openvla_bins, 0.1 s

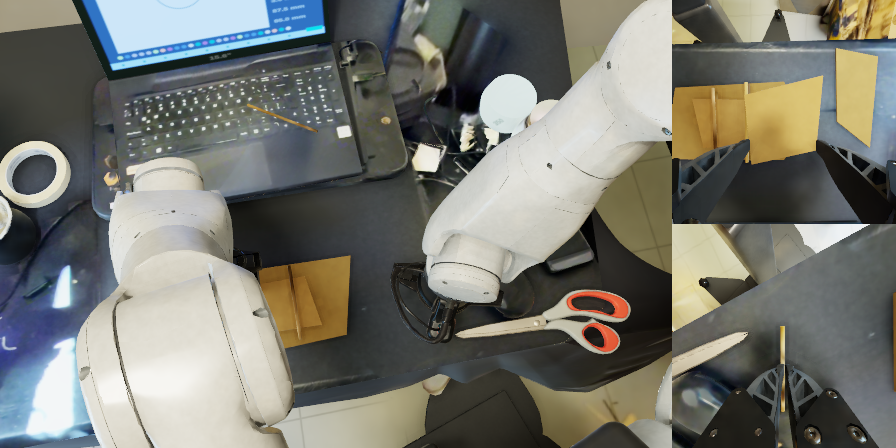R 148 105 972, 0 33 94, -96 -25 9, 4. L -165 94 929, 1 44 90, -99 14 -6, 77. Camera 965, 0 -33 -94

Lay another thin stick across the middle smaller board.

128 128 128 128 128 128 0 147 124 132 127 128 126 204
